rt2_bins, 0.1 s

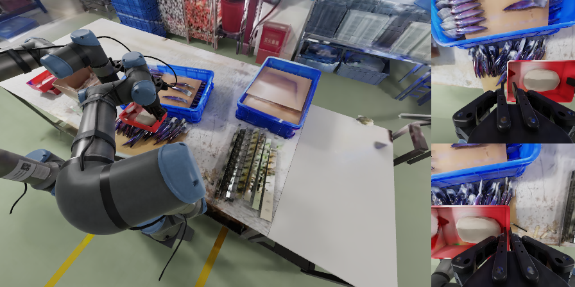R 400 -97 239, 0 -1 -100, 0 -100 1, 5. L 401 101 276, -1 0 -100, 1 -100 0, 22. Camera -1 -569 882, 49 20 -85, 38 -93 0

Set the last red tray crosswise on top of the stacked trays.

0 128 128 131 128 128 128 255 128 128 127 128 128 128 190
